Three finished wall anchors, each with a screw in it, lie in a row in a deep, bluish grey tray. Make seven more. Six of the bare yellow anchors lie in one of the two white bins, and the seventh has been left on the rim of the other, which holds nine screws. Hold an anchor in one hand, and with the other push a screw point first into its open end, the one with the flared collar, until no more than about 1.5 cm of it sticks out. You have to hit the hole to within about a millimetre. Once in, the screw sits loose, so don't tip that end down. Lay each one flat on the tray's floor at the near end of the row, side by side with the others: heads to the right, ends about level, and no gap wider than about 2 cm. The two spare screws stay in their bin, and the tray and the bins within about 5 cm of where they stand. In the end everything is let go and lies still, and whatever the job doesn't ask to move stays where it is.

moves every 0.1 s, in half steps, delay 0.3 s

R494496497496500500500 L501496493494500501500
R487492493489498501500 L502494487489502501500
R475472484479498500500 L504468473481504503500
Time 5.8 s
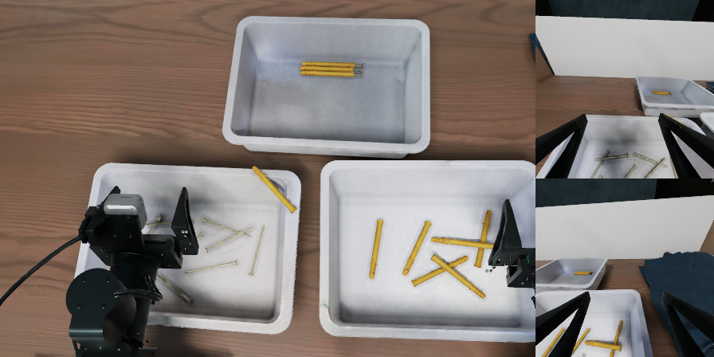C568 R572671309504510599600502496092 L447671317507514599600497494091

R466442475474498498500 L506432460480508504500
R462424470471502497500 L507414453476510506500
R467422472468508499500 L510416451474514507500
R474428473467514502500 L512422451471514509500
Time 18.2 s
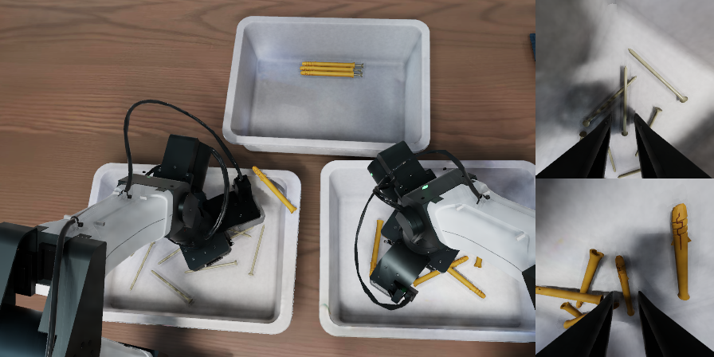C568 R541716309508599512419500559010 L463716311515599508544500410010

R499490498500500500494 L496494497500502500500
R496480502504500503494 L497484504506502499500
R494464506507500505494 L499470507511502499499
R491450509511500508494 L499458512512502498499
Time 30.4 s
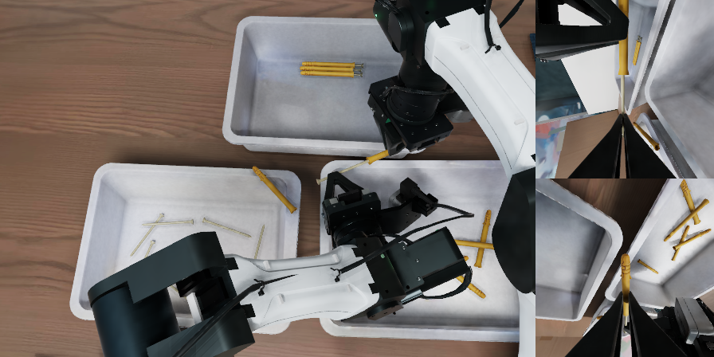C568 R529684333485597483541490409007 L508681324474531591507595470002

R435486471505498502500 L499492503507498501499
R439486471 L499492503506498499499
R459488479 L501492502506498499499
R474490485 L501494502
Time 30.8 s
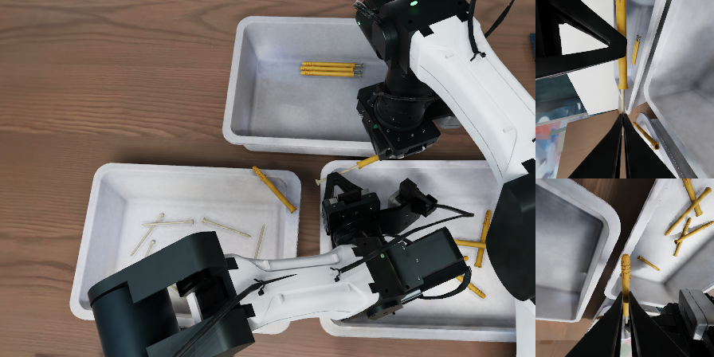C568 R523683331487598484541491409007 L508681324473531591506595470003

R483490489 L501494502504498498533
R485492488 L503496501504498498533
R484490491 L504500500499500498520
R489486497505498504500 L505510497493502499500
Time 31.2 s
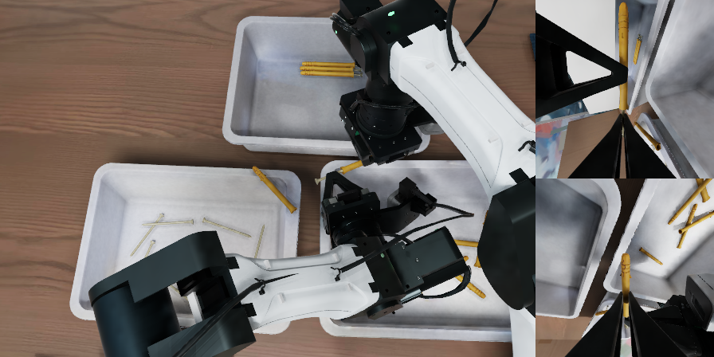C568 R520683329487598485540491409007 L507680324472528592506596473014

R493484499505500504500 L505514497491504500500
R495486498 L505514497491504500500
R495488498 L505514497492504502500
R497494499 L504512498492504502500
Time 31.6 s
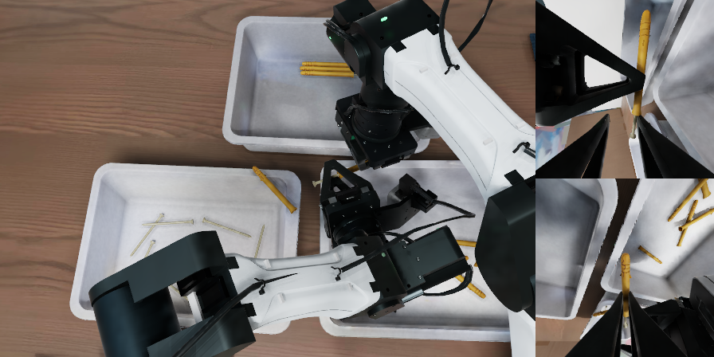C568 R518683328488598484540491409007 L507678325471525592508597476034

R514496506 L504510498494502501500
R527498508 L501508497
R534496509 L499504498
R530496509
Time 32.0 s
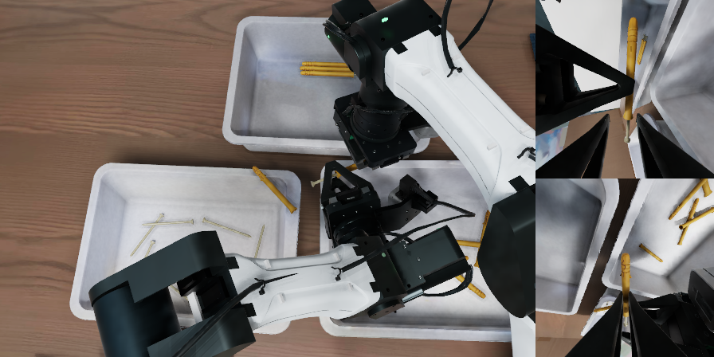C568 R518682328487598486541492409007 L508679325472528592508596473034

R528498510
R524498507
R527498508
R529498507
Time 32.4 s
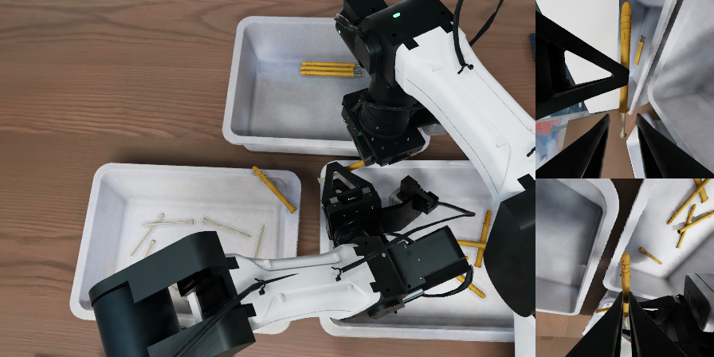C568 R520682329486598486540493409007 L508680324473529592508596472034

R529498507
R528498506
R522498504
R518498500
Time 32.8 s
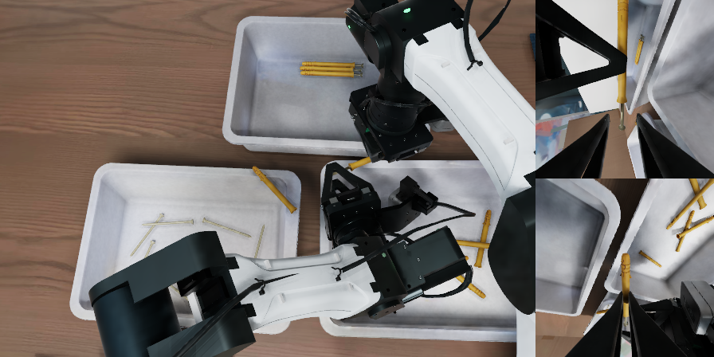C568 R523681330486598487540494409007 L508680324473529592507596472034

R515498499
R513498500
R513500500
R513500500
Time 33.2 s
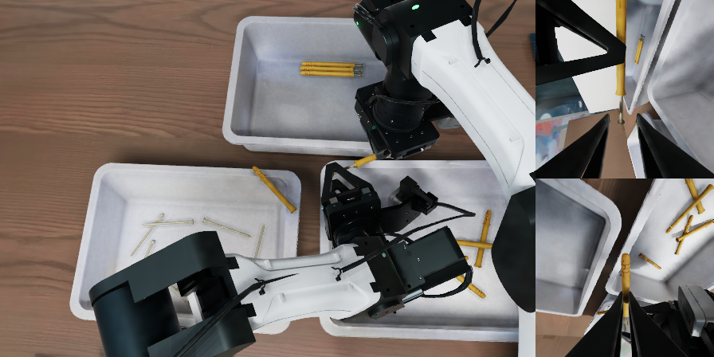C568 R524681331486598487541494409007 L508680324473529592507596472034

R511500499
R506500499
hold
hold
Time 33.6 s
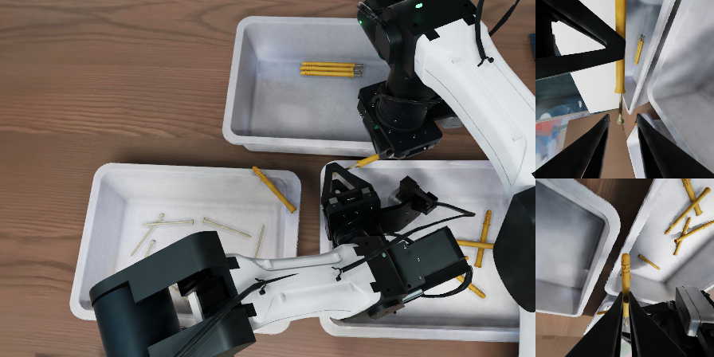C568 R526681331486598487541494409007 L508680324473529592508596472034

hold
R505504502
R510506502
R508506502
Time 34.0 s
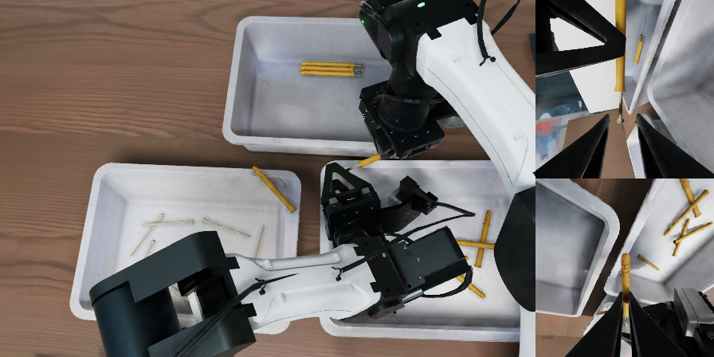C568 R526681331486598486541493409007 L508680324473529592508596472034

R504502503
R500500504 L500500500501500502466
R497500504 L500500500501500502466
R497500504 L500498500500500500489
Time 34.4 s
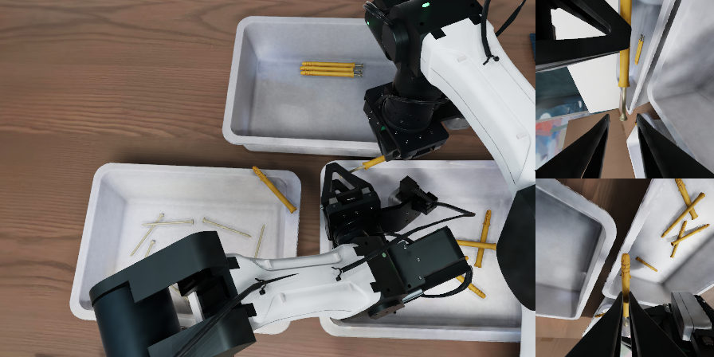C568 R527682330486598485541492409007 L508680324473529592508596472034

R498500505 L501498502500500500495
R497500504 L501500502500500500495
L500500500500500500495
hold
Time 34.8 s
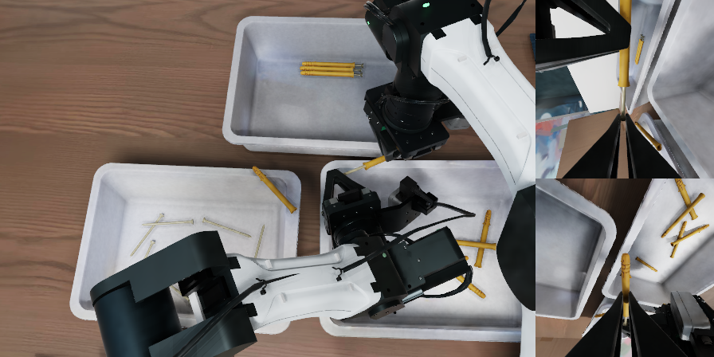C568 R527682330486598485541492409007 L508680324472529592507596472007

hold
R486500494
R472498490
R456496480
R445496477
R450498479
R459498483
R463500486
R468500487
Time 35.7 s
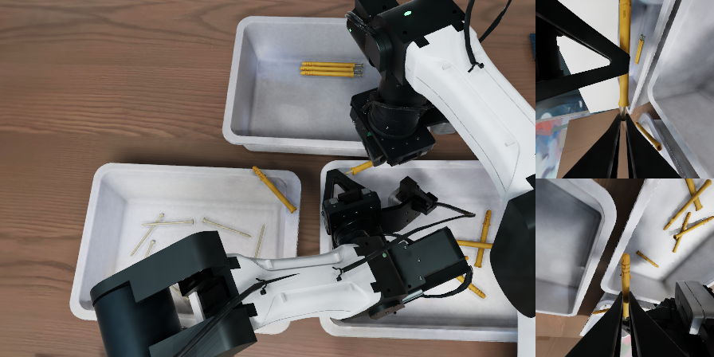C568 R521681328487598486542493410007 L508680324472528592507596473007

R475500491
R475500491
R474500489
R474500489
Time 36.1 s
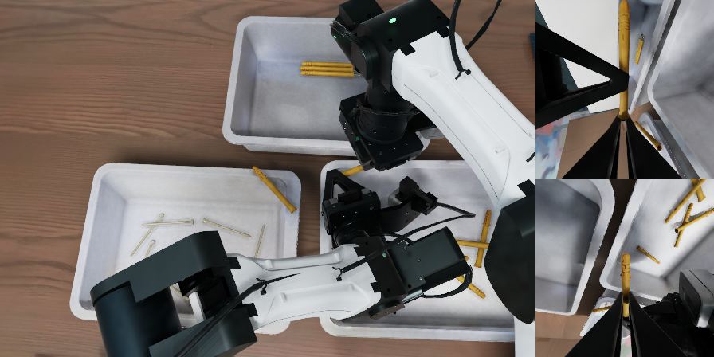C568 R520681327488598487540493409007 L508680324472528592507596473007

R483500493
R489500497497498506500
R495500498497498506500
R500500500497498506500
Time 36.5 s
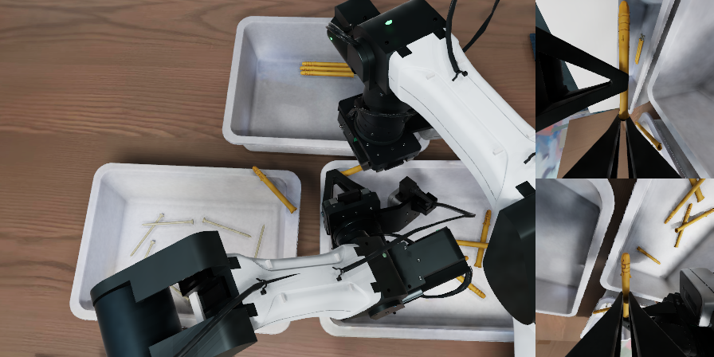C568 R519681327489599488540493409007 L508680324472528592507596472007

R504500503497498506500
R509500504497498506500
R506500503497498506500 L503500501500500500520
R505502502497498506500 L503500501500500500520
R504502503 L503500501500500500514
R509502504
R512502505
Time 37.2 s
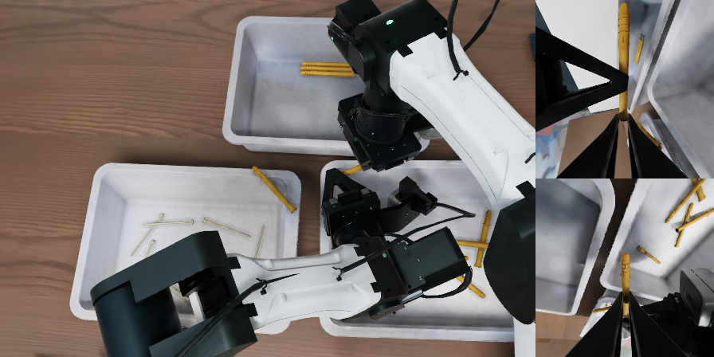C568 R519681327487598486541493409007 L508680324472528592507596473025

R514504506
R513504507
R512504505
R506504503
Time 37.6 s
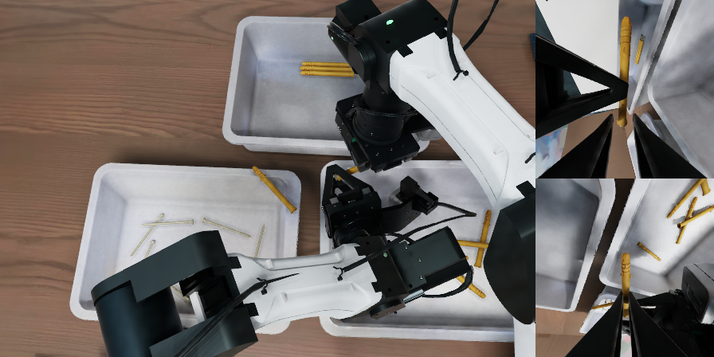C568 R518681327485598486542493409007 L508680324472528592507596473025

R503504501
hold
hold
R509504504 L480500492
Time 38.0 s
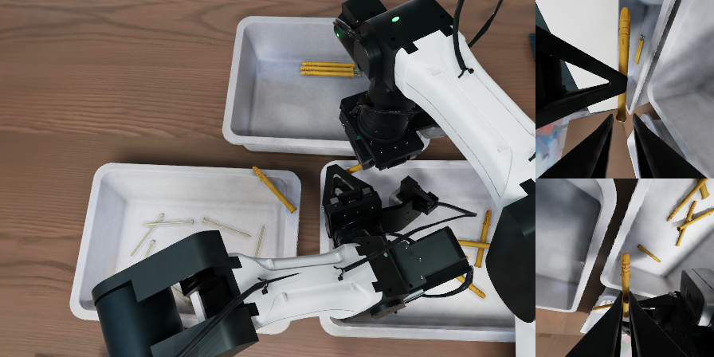C568 R519681327485598486542493409007 L508680324472528592507596473025

R515504508 L462500484
R521504509502500495500 L435500471497500499500
R519504510505500493500 L416494465497500495500
R515506508506498490500 L424490468497500490500
R514504504513498482500 L433496477487500484500
R513504502520498474500 L438504485477500478500
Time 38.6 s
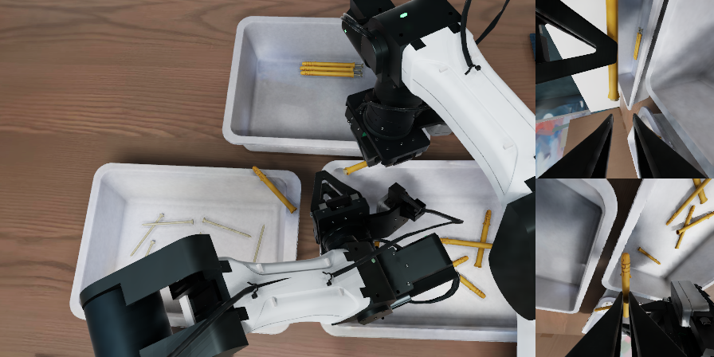C568 R521681329485598487541494409007 L501680321472529591505596471025

R510498502521500475500 L436508491466498470500
R506490499518502479500 L435514496459498470500
R505488502514470488500 L436520495453498471500
R505490502511438492500 L441526491451498472500
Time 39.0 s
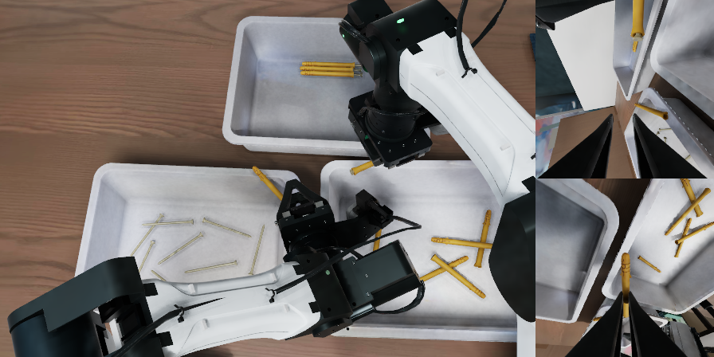C568 R523683329495600492542495410007 L492678319475538589516592465025

R503492501509398495500 L444530489451498472500
R500490500508370498500 L448528487452496469500
R499490498506354499500 L451524485452494469500
R497490499506346499500 L457518487455494467500
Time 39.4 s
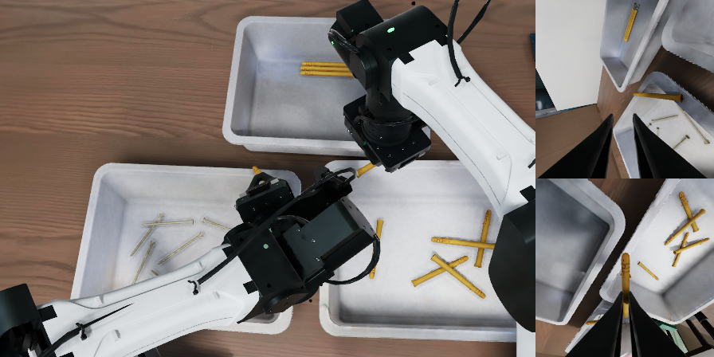C568 R524683329499600495560497420007 L482678321478559577532579448025

R496490497506342499500 L466508491458492463500
R496490497504340500500 L469500494462490462500
R496490497504350500500 L472498494462488463500
R496490497505360502500 L472498494463488465500
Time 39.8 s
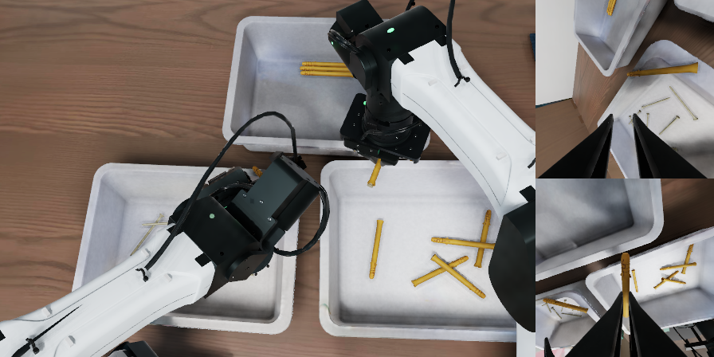C568 R524683329500600495598499478007 L471681320480578559546560435025

R495490507505398497500 L472498494464486467500
R491490516506430494500 L469504494463484468500
R484490542509448486500 L469504494463482470500
R476494565510452481500 L470502495466482470500
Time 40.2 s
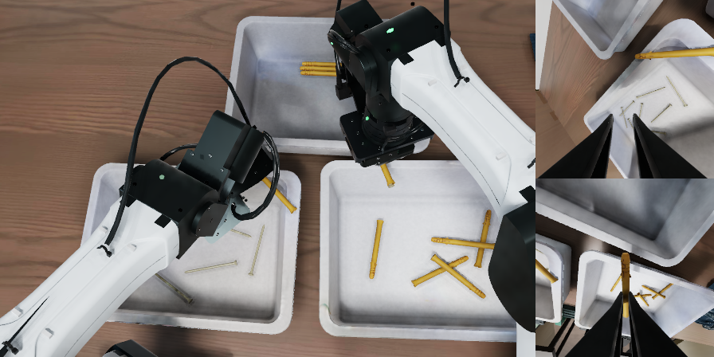C568 R525683329501600495590501544007 L462680320486590540562540432025

R474508579511452474500 L471500497468480474500
R476512583512452471500 L470500498469478476500
R476508587516452471500 L469514501471476479500
R477504589519450472500 L466526500472474481500
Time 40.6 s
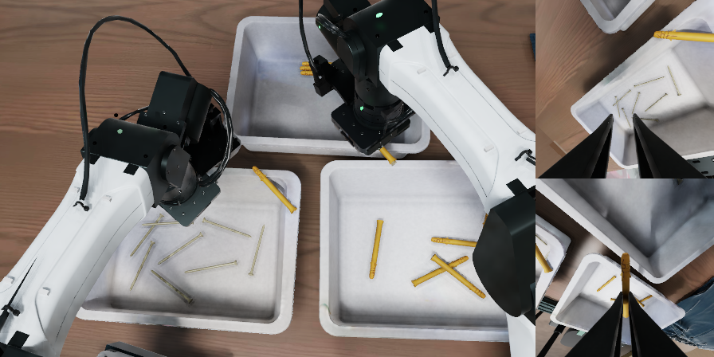C568 R522681338507600502576493564007 L454681320491598519575520436025

R479506584523452472500 L476536497476480485500
R481506576528454472500 L484538495482484487500
R481508571530458471500 L497522495492458489500
R480508574531460470500 L503510494497428490500
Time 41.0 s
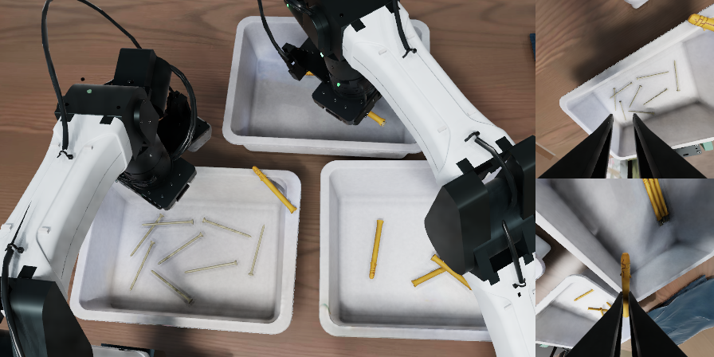C568 R518681352517598514558479578007 L447685321495600502584506446025

R481530571524462469500 L506502494502400490500
R485552569515464469500 L503502494502384490500
R489560551508470473500 L503502494501392493500
R487570548504472478500 L503502494501396493500
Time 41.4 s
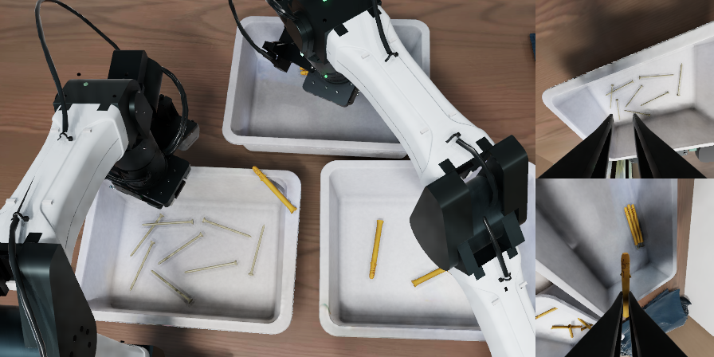C568 R515681365521591536539458582007 L446688320496600498595503468025

R486572546502472483500 L503502494501398493500
R488586545498472483500 L503502494501396493500
R492580527493478486500 L503502494501418493500
R495584521495482487500 L503502494499412494500
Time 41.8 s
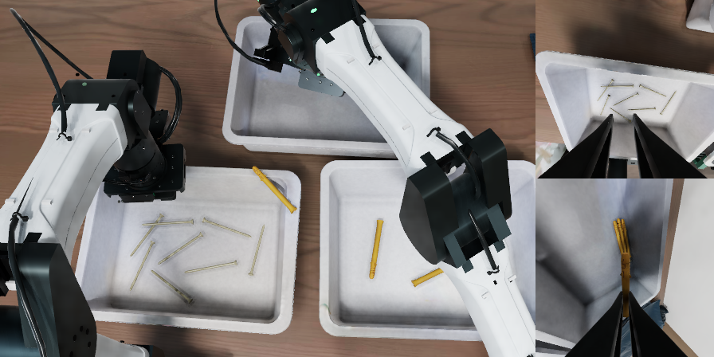C568 R512688374522586545523450583007 L446688320497600498599503516025

R493574526502486492500 L502502495500410496500
R497574520501488493500 L502502495500410496500
R504570507495492491500 L502502495500424496500
R505570502495496491500 L502502495500422496500
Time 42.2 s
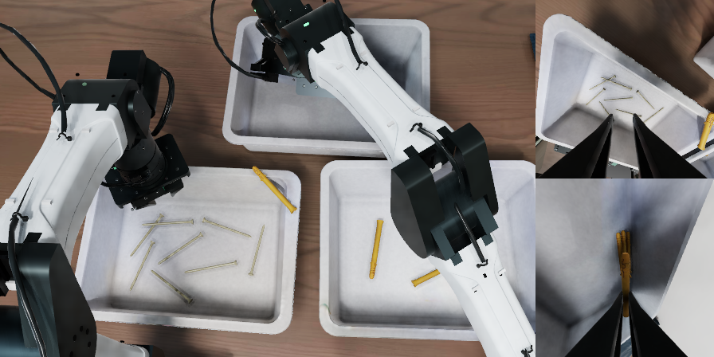C568 R510699380520585549512448585007 L446688320497600498584503555025

R506568499494498494500 L502502495500422496500
R507564496494500494500 L502502495500426496500
R509558495494500494500 L502502495500434496500
R508554498495500496500 L502502495500444496500
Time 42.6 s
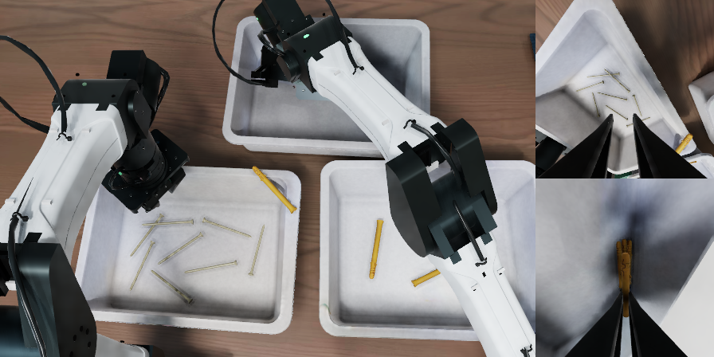C568 R509705381520584551508447585007 L446688320497600498559503581025

R507550501495500496500 L502502495500452496500
R507550501495502496500 L503502494499456494500
R506546499495502496500 L503502494499468494500
R505542502 L502502495499478494500
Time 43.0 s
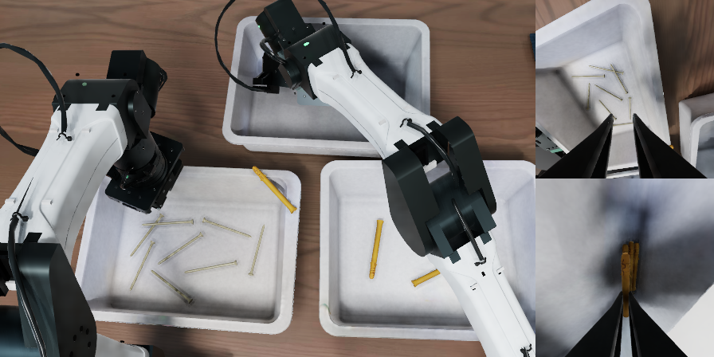C568 R509709382520584551507447585007 L446688320497600498535503594025

R505536504 L502502495500486496500
R504532503 L502502495500490496500
R504530503 L502502495500492496500
R502524504 L502502495500494496500
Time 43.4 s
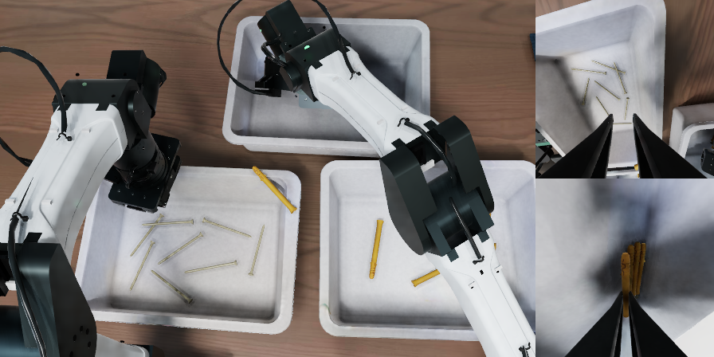C568 R510712382520584550507448585007 L446688320498600498525502597025

R502522504 L502502495500494496500
R501522502 L499502494
R502522504 L501502493
R502518504 L501502493
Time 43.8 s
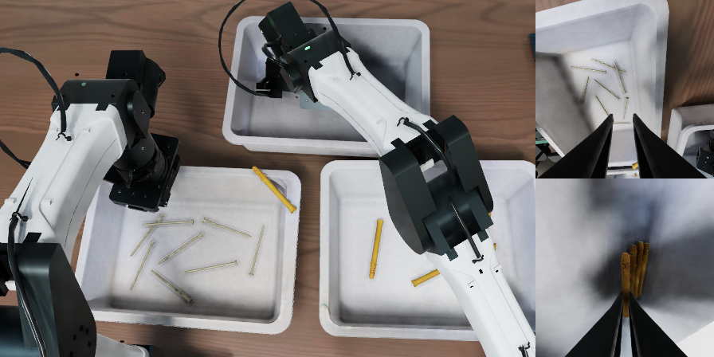C568 R510713382521585549507449585007 L446688320499600498523502597025

R500508504 L499500494
R500500504 L500498496
hold
hold
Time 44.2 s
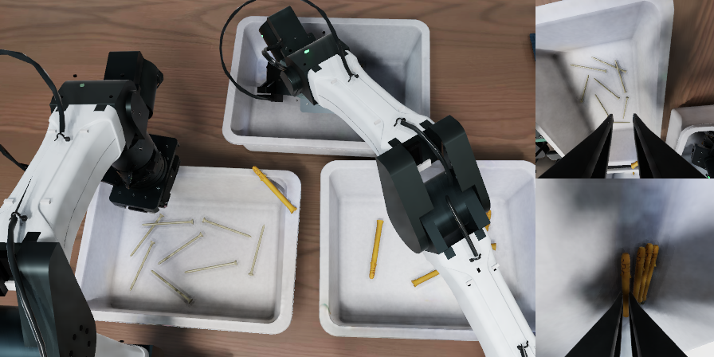C568 R510716382521585548507449586007 L446688319500600498521502598025

hold
hold
hold
R503500505
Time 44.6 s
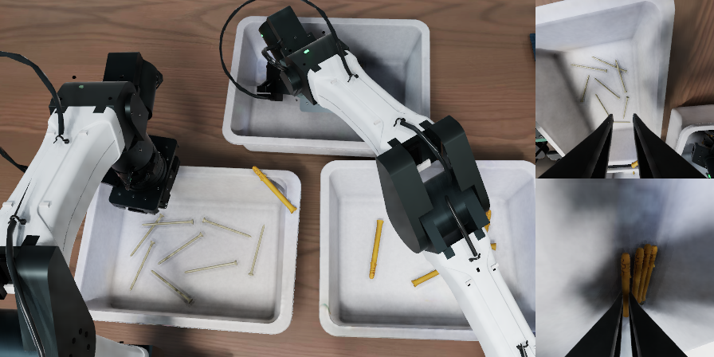C568 R510716382522585549507449586007 L446688319500600498521502598025

R506500511
R506500511
R506500508
R505500502
hold
R503498496
